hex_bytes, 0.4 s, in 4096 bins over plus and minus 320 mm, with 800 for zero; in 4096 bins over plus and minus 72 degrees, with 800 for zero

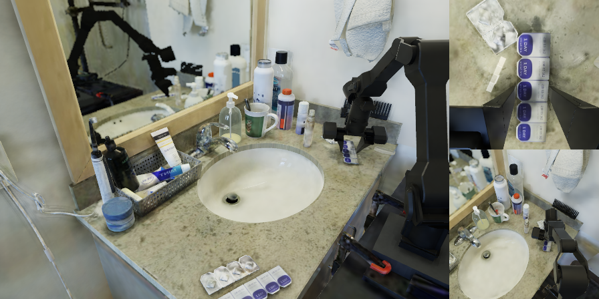R 405 508 861, 6 97 24, 97 0 -23, 41. Camera 524, -1 51 86, 100 1 0

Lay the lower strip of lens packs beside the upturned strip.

7EE80D76B800800800A39
